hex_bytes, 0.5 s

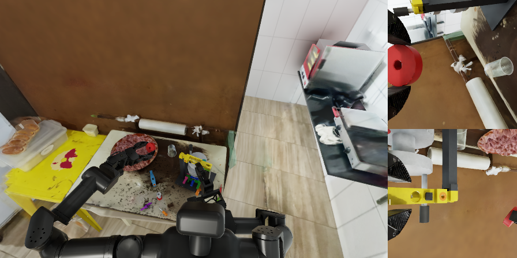R 36 925 565, -36 2 93, 0 -100 2, 39. L -242 867 651, 61 35 71, -68 -23 70, 60. Camera 1207, 1 73 68, 100 -2 0

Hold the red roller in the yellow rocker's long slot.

800800800800800800A073CB3AD7B7A8A5B4BAED17
